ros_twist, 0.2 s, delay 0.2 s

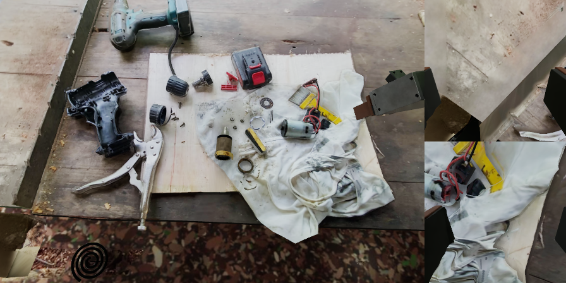R 495 -371 128, 22 19 -96, 21 -97 -15, 72. L 459 443 165, 28 0 -96, 62 -77 18, 72. Camera 226 -21 599, 40 -3 -91, -4 -100 2

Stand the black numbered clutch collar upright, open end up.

right_twist: {linear: {x: 0.064, y: 0.179, z: -0.029}, angular: {x: 0.49, y: 0.26, z: -0.80}}
right_gripper: {position: 0.072}
left_twist: {linear: {x: 0.000, y: 0.000, z: 0.000}, angular: {x: 0.00, y: 0.00, z: 0.00}}
left_gripper: {position: 0.072}
